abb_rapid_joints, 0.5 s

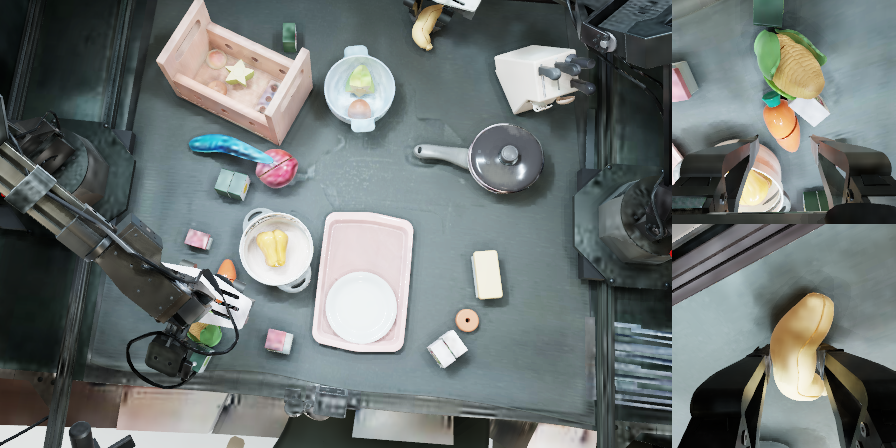R joints -46 37 -14 1 66 70, 350 -109 18, -1 -1 -100, -42 -91 1, 30. L joints -36 5 30 9 58 65, -156 193 59, 14 -3 -99, 29 96 1, 47. Camera -229 14 939, 21 1 -98, 8 -100 1
T_ROB_R: MoveAbsJ [-45.7,37.4,-13.8,0.8,66.0,69.6], vmax, fine, tool0;
T_ROB_R: g_MoveTo 30.3;
T_ROB_L: MoveAbsJ [-36.2,5.1,30.4,8.9,58.2,64.8], vmax, fine, tool0;
T_ROB_L: g_MoveTo 47.2;

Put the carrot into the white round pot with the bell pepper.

T_ROB_R: MoveAbsJ [-42.1,30.5,-10.9,0.7,70.1,65.3], vmax, fine, tool0;
T_ROB_R: g_MoveTo 23.5;
T_ROB_L: g_MoveTo 45.0;
